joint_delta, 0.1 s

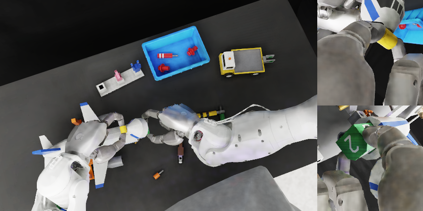R joints 75 -34 -28 101 -79 -41 -28, 374 49 91, 6 70 -71, -100 10 1, 29, tips -42 -81 195, -39 -118 196, -19 -80 96, 0 -82 92, 20 -87 81. L joints 8 -45 75 114 -114 27 0, 384 116 184, -4 -64 -77, 100 -6 0, 15, tips -39 89 192, -39 113 195, -17 78 100, 1 80 93, 21 83 84. Camera 256 60 998, 19 -7 -98, -35 -94 0

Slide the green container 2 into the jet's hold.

R499509501497500500494471l500500500 L500500500500500500500495t500500500i500500500m500500500
